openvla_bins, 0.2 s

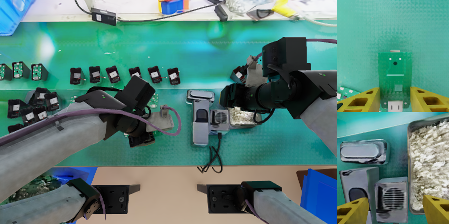R 204 -35 476, -11 0 99, 98 13 11, 57. L -65 70 516, 26 32 91, 27 88 -39, 30. Camera 561, 0 -40 -92

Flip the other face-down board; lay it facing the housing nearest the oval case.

100 101 135 146 81 166 157 149 102 129 120 146 71 63
